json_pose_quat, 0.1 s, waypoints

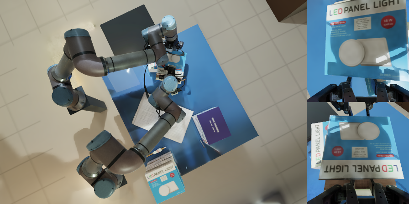R 663 134 120, 20 27 -94, 80 -61 0, 34. L 777 294 121, 12 -19 -97, -79 58 -21, 45. Camera 434 -78 1420, 4 8 -100, 89 -45 0
{"right": {"position": [0.663, 0.134, 0.120], "rotation": [0.077, -0.883, -0.437, -0.152], "gripper": 0.034}, "left": {"position": [0.777, 0.294, 0.121], "rotation": [0.012, -0.445, 0.888, -0.111], "gripper": 0.045}}

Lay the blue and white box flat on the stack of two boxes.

{"right": {"position": [0.658, 0.160, 0.121], "rotation": [0.083, -0.869, -0.462, -0.152]}, "left": {"position": [0.759, 0.324, 0.125], "rotation": [0.015, -0.457, 0.882, -0.114]}}
